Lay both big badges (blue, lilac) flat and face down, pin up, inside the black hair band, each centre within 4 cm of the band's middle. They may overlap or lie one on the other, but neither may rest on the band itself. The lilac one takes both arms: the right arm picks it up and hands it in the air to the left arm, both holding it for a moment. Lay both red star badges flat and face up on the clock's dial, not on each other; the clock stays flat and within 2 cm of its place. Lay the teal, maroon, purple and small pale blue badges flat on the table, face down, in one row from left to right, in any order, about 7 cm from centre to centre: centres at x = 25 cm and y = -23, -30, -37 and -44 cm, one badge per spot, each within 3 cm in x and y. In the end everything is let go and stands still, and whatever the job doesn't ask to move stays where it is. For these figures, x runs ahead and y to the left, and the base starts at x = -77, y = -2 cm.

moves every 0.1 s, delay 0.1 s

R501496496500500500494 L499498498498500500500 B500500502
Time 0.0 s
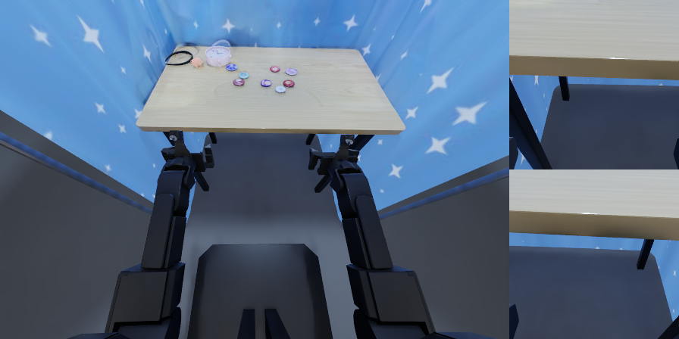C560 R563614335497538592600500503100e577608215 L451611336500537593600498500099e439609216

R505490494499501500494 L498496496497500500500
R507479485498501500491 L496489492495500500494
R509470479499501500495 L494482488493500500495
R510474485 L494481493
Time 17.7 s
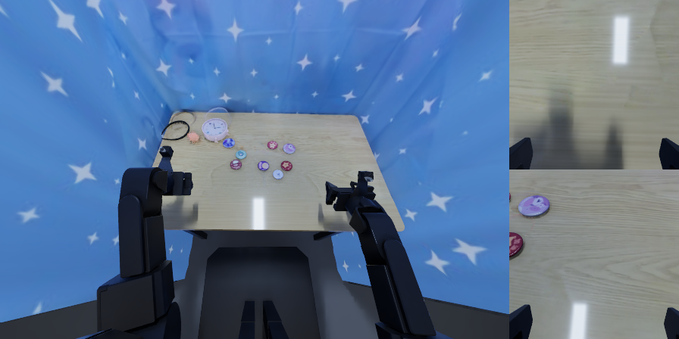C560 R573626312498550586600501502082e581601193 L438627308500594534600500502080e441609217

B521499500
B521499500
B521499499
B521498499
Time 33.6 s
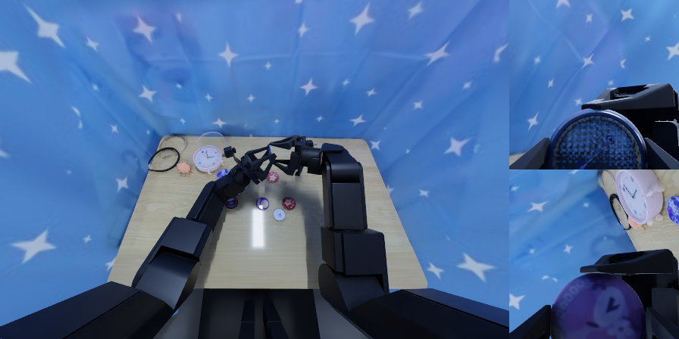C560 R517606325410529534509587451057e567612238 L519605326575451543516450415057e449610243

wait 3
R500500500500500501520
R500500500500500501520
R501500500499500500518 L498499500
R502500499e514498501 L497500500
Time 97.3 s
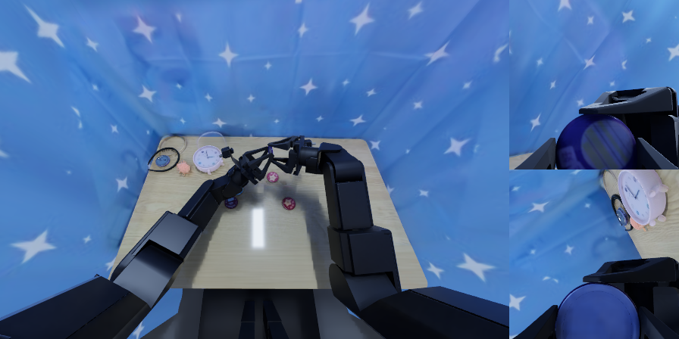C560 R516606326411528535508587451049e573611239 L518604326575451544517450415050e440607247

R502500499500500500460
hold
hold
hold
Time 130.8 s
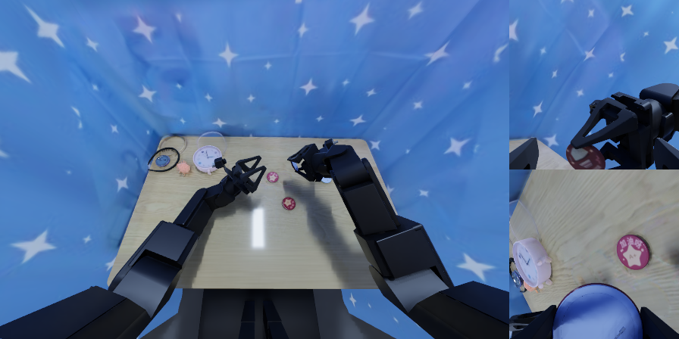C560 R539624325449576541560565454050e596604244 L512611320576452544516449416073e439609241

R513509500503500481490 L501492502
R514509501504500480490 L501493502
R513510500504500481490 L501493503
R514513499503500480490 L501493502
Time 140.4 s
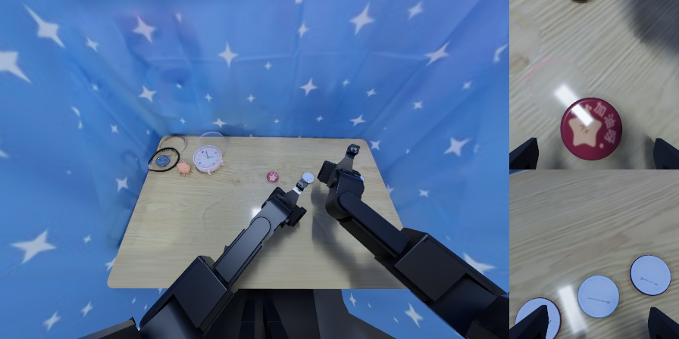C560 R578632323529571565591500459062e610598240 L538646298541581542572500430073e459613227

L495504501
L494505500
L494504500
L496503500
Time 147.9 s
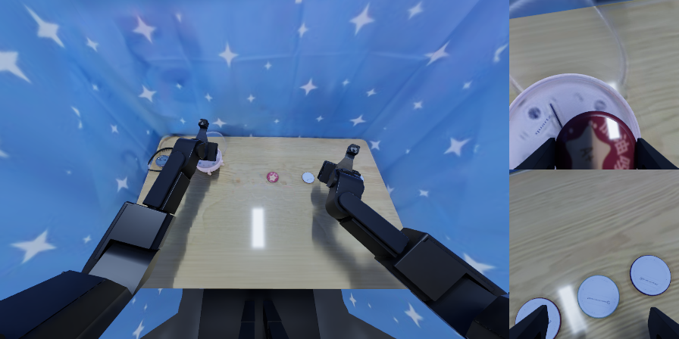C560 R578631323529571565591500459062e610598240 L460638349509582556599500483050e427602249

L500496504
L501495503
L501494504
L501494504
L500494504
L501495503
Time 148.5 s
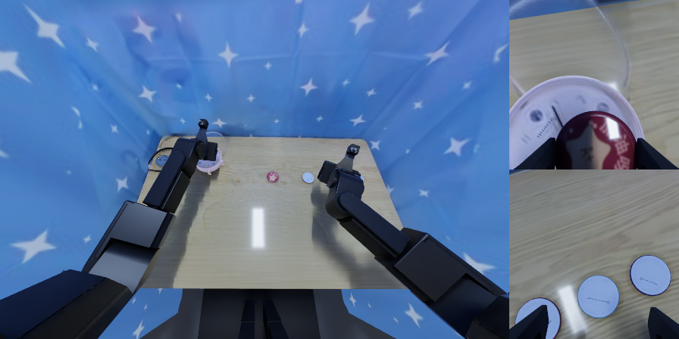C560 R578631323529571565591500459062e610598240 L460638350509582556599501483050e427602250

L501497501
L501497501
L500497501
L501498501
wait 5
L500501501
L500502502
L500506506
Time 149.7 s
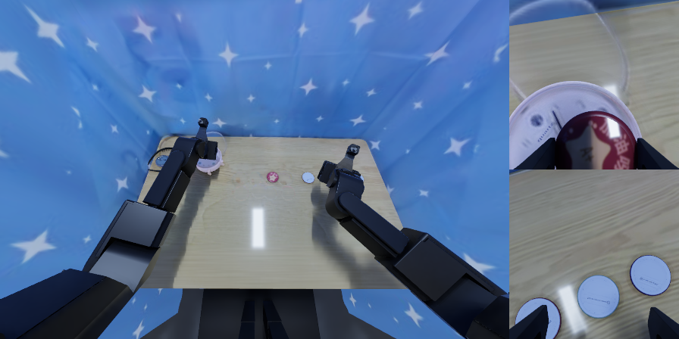C560 R578631323529571565591500459062e610598240 L460637351509582557599500483050e428602251

L499511508
L499514508
L500515506
L500513504
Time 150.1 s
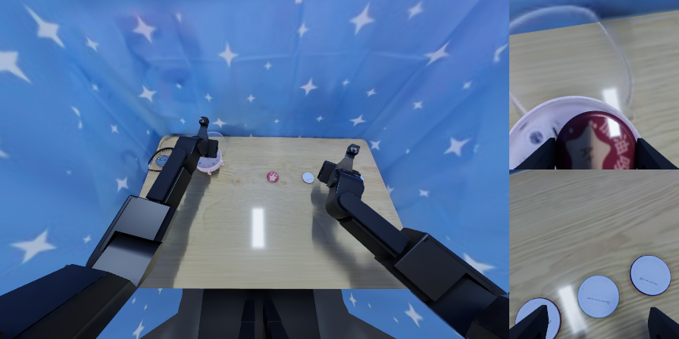C560 R578631323529571565591500459062e610598240 L460639354509581558599500484050e429602253

L500512501
L500510499
L501509498
L502507498
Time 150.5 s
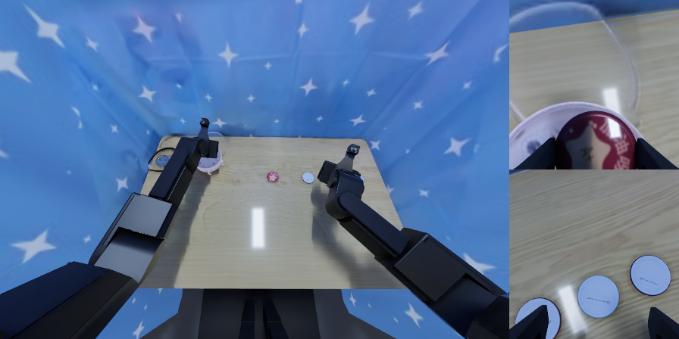C560 R578631323529571565591500459062e610598240 L460642356509581558599500484050e429601254

L501506498
L501505498
L500505498
L501504498499500500514
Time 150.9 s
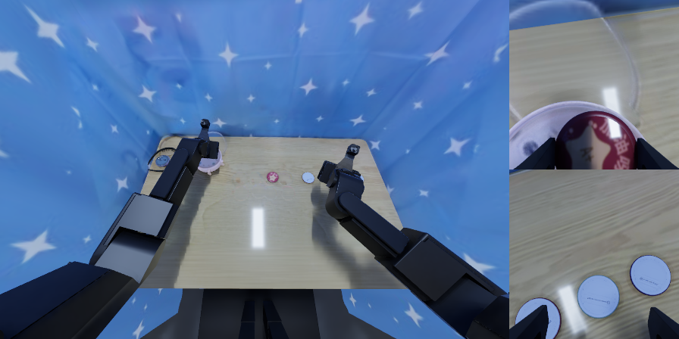C560 R578631323529571565591500459062e610598240 L460643356509581557599500484050e430601254

L501503498499500500513
L501503498499500500512
L501503498
L501503498
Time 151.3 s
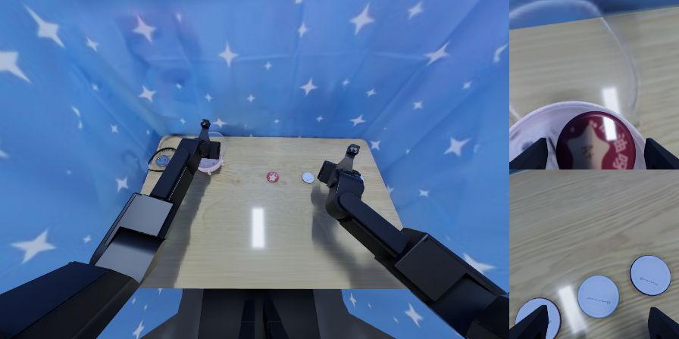C560 R578631323529571565591500459062e610598240 L460644356509581557599500484061e430602254

L501502498
hold
L500498499
L500495499
L504489497
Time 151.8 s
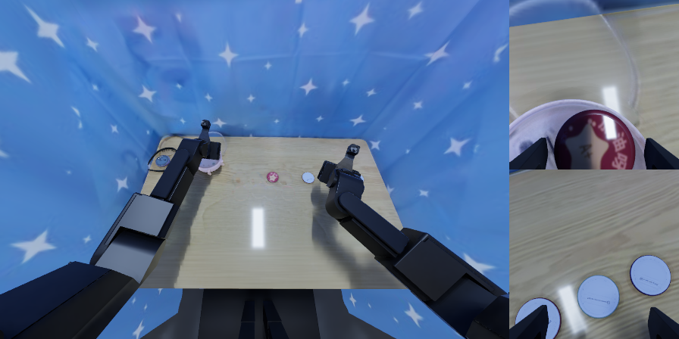C560 R578631323529571565591500459062e610598240 L460644355509582557599500484061e430602254

L507484496500502500500
L519481491502505500500
L526483486502506500500
L533490479501507500506
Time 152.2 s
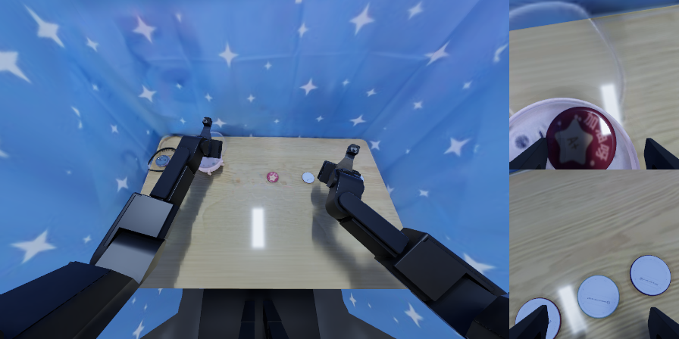C560 R578631323529571565591500459062e610598240 L464639354511582556598499482061e430602254

L535498475500508500506
L533500476500507500500
L531500477501507501500
L533499477501507500500
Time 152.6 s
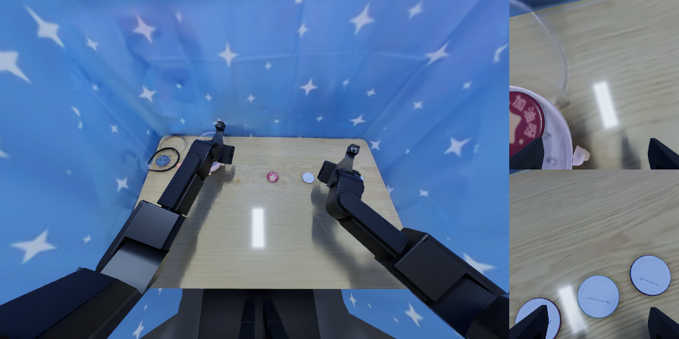C560 R578631323529571565591500459062e610598240 L476638347516582555596499473066e433604251

L535500475500508500500
L522500483500505500500
L522500483501505500505e510506489
L525500481501506501505
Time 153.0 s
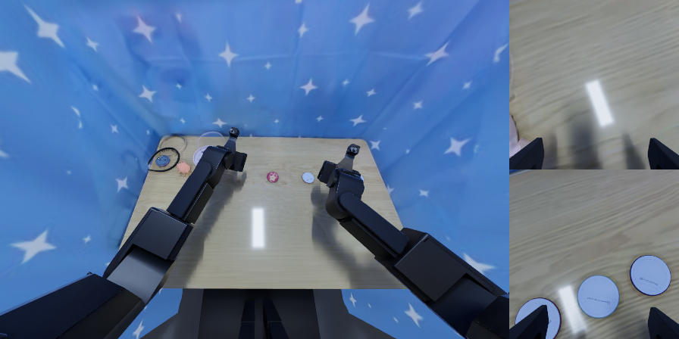C560 R578631323529571565591500459062e610598240 L487639341520582553594500465067e437606248

L534501475500507499500
L523500482500505500500
L520499483500504500500
L524499481501505501500
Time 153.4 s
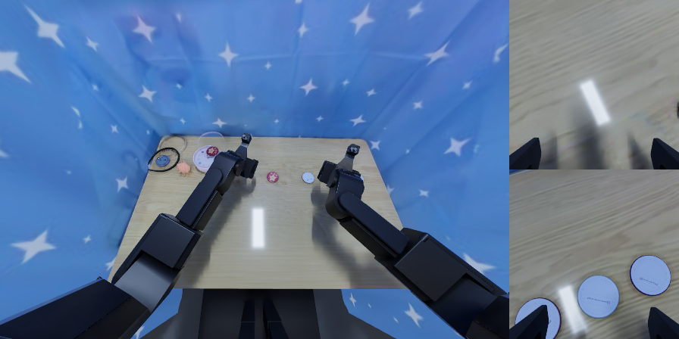C560 R578631323529571565591500459062e610598240 L497639335525582552591499458070e441608246

L535500475500507500500
L525501480500505499500
L521500484500505500500
L523502483501506501500
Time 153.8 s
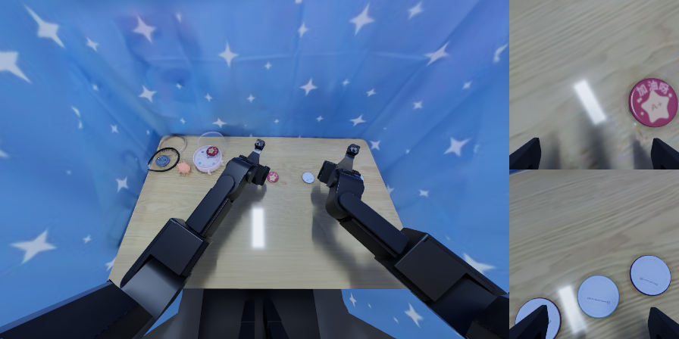C560 R578631323529571565591500459062e610598240 L508640329528582550588499452070e445609245

L526502482500506500500
L527505484499505500500
L520508489500503501500
L514509492
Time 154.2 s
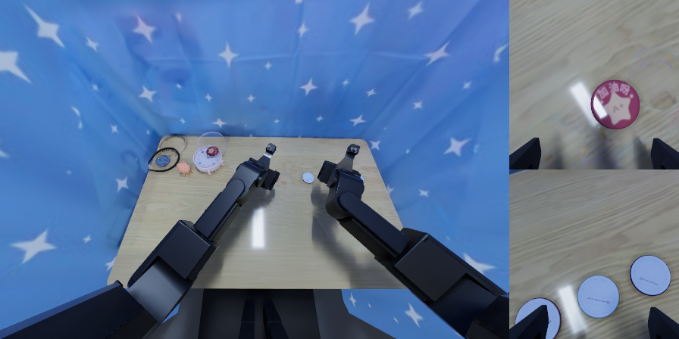C560 R578631323529571565591500459062e610598240 L517640325532582548584500446070e449610244

L509511497499502501500
L504512501
L503512503
L503505504
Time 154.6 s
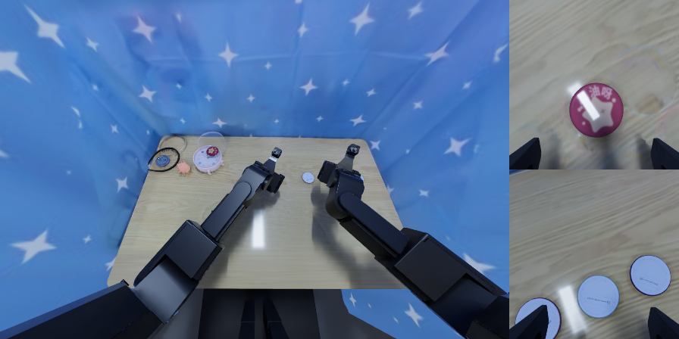C560 R578631323529571565591500459062e610598240 L521644324532582547583499444070e452610245

L503502505
L502502506
L502504506
L502503506
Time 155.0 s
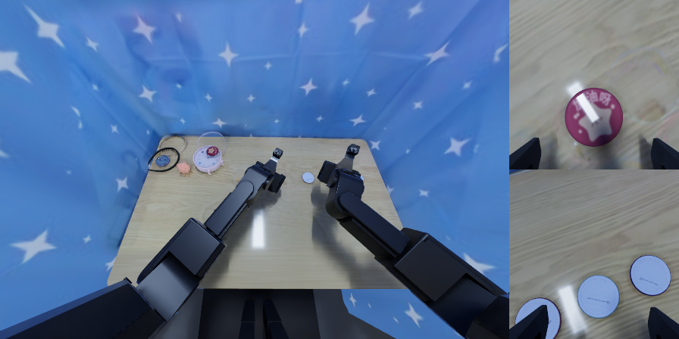C560 R578631323529571565591500459062e610598240 L523646325532582547583499444070e453610246

L502502505
L501502504
L501500503
L500499502e496497506
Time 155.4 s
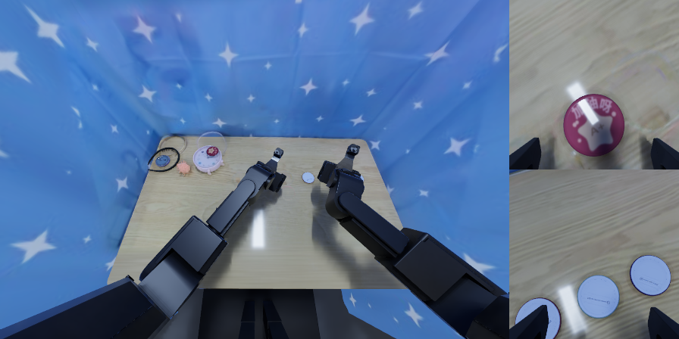C560 R578631323529571565591500459062e610598240 L523647326532582547583499444070e454610247

L500498503e496497505
L498498503
L493500503
L493500502
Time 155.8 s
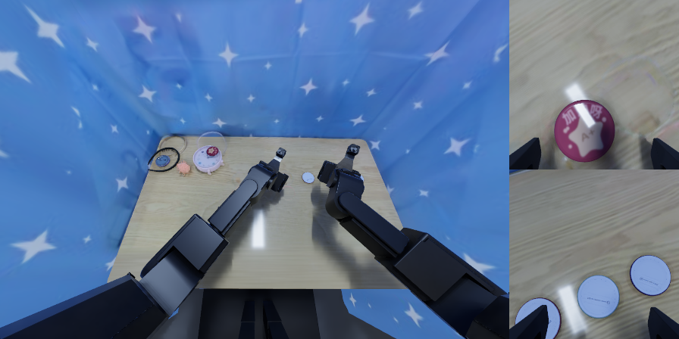C560 R578631323529571565591500459062e610598240 L525647326533582547582499443070e454609248

L495500502
L497499501
hold
hold
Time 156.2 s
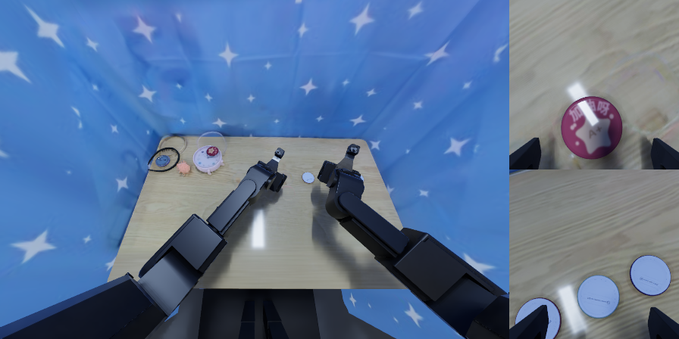C560 R578631323529571565591500459062e610598240 L524647326532582547582500443070e453609248

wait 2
L500500501
L501502502
L502507504
L502512505
L503514505
L504513504
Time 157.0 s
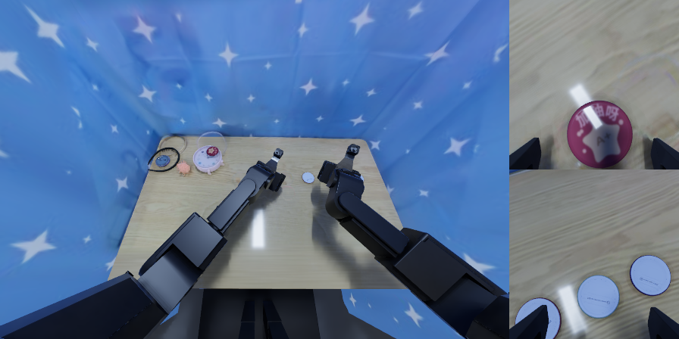C560 R578631323529571565591500459062e610598240 L523650328532582548583501444070e453609249

L506510502
L507507501
L506505499
L506504499e500497506
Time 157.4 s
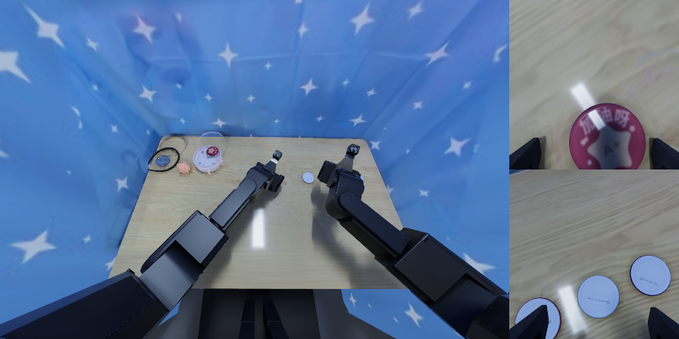C560 R578631323529571565591500459062e610598240 L523654329531582548583501444070e453609250

L506502499e499497506
L506502499
L502503498
L502504497
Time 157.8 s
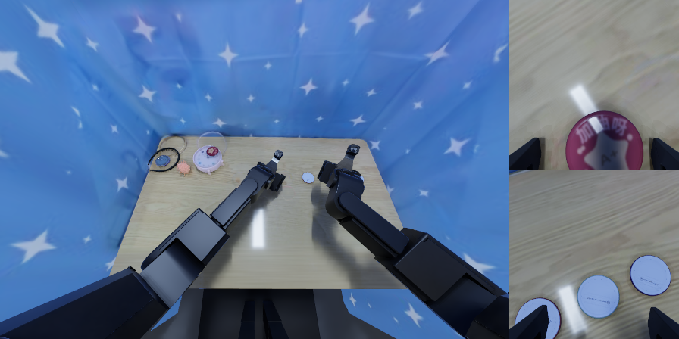C560 R578631323529571565591500459062e610598240 L524654330532582548583501444070e454608252

L502502497499500499460
L503502497499501499460
L503502497499501499460
L502502497499500500460
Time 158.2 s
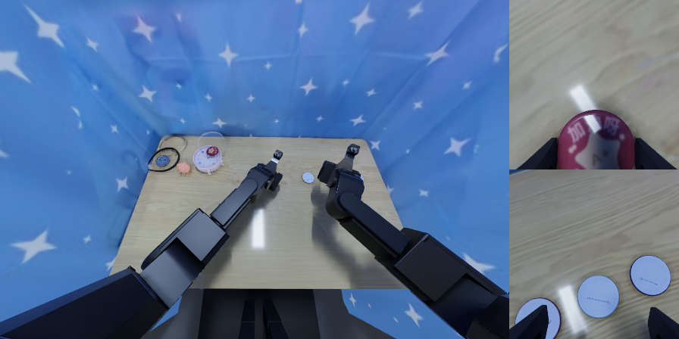C560 R578631323529571565591500459062e610598240 L524654330532581548583500444048e454608252

L501502497499500500460
L501502497499501500460
L501499498
L500496498
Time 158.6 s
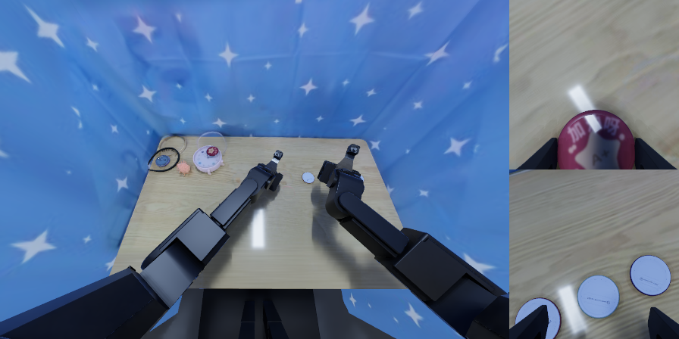C560 R578631323529571565591500459062e610598240 L524654330533582548583500444048e453608252

L496490499500499500490
L493484500
L482478503501497499490
L475474503501495498490
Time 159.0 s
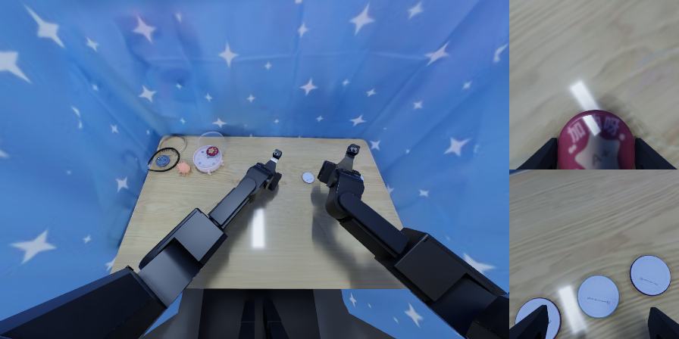C560 R578631323529571565591500459062e610598240 L522653329531583547583501444048e451608252

L467477505502493498490
L465483502501493498490
L467487500500494499490
L467486501501494499490
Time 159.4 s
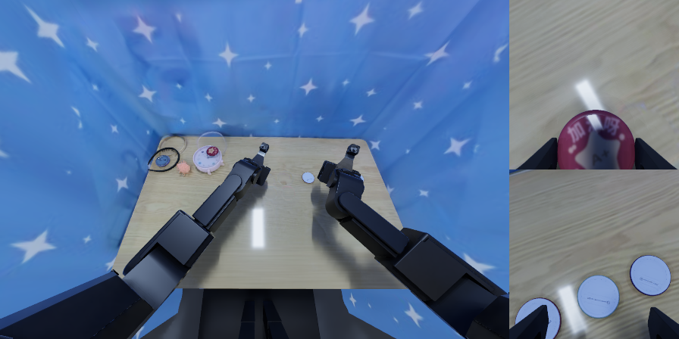C560 R578631323529571565591500459062e610598240 L508646332526583549588501452048e443607249

L466486503501494498490
L463487502501494498490
L461488502501493499490
L462487501501493499490
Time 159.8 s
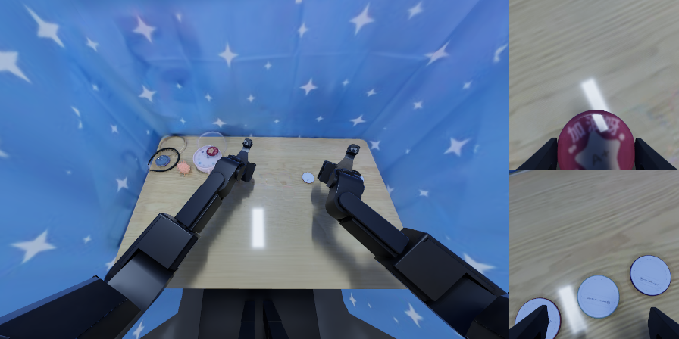C560 R578631323529571565591500459062e610598240 L495643333524582552591500458048e437606247

L465487501501493499490
L463487502501493499490
L463488502501494499490
L462488502501494500490
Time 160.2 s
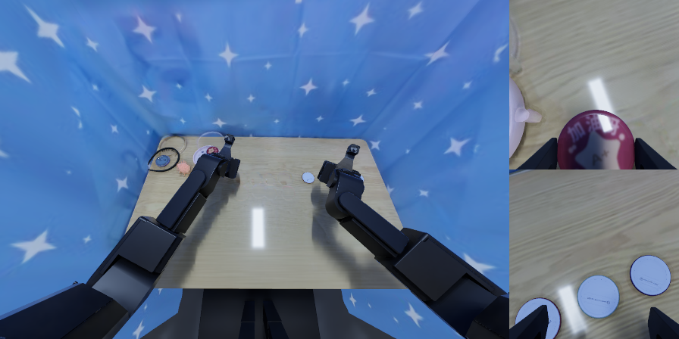C560 R578631323529571565591500459062e610598240 L481640335519582554594500466048e429605244

L462488501500493499490
L464487501501493499490
L463487501501494500490
L465490501501494499490
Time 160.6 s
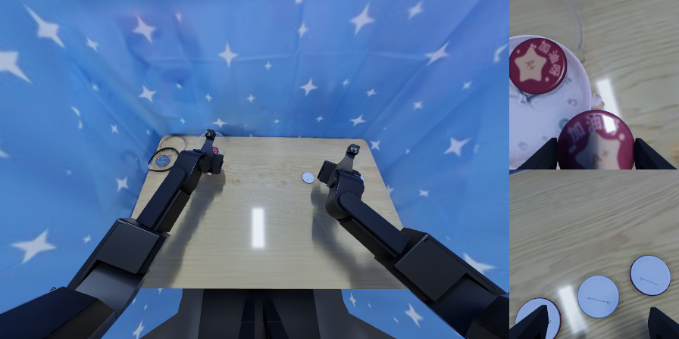C560 R578631323529571565591500459062e610598240 L466636337515582555597500474048e423602241

L468492502501494500490
L475494501500496500490
L485496499500497499490
L486499501e499500494
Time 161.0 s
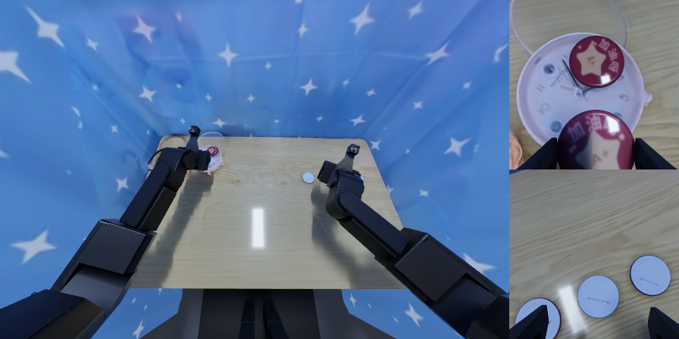C560 R578631323529571565591500459062e610598240 L455634338511582556598500481048e418600240

L489501501500498499490
L488504501500496499490
L491505500
L495505500
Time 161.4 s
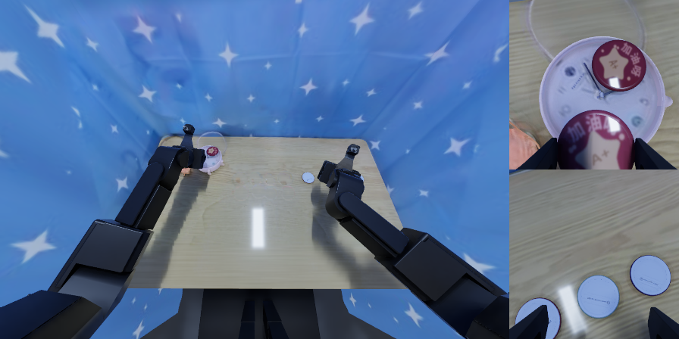C560 R578631323529571565591500459062e610598240 L451634339510581557598500483048e417600239

L496506501
L497507502
L499505502
L501503503
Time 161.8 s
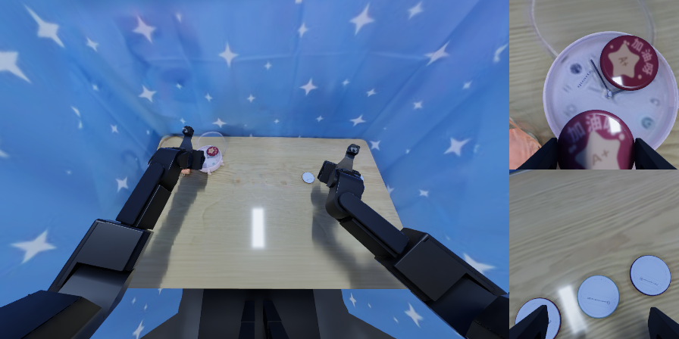C560 R578631323529571565591500459062e610598240 L450637340509582557599500483048e417600239

L502499503
L502497503
L503495503
L503495503
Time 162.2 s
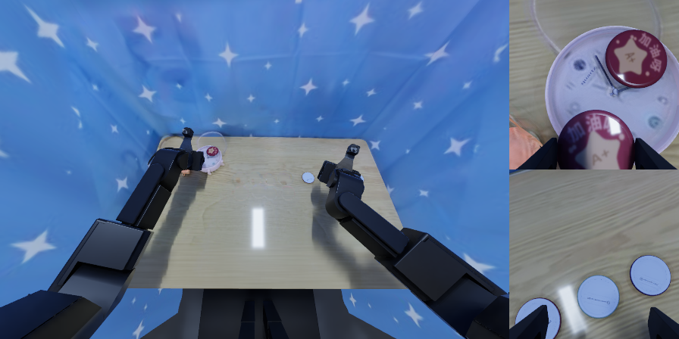C560 R578631323529571565591500459062e610598240 L449638340509582556599500484048e417600239

L503495503
L503496503
L503496502
L501497501
L500498500
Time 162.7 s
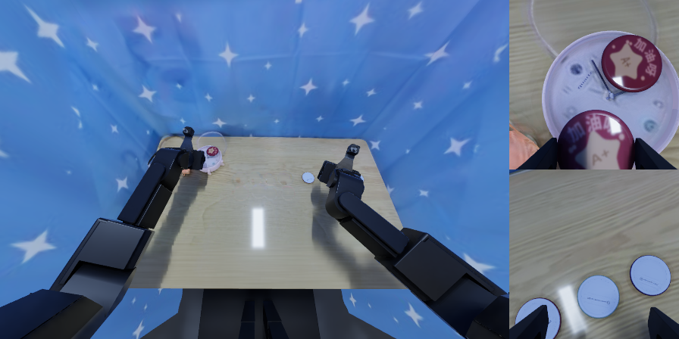C560 R578631323529571565591500459062e610598240 L450638340510582557599500484048e418600240

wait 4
L500501501
L501503501
L502506504
L502510506499500501490
L501509504
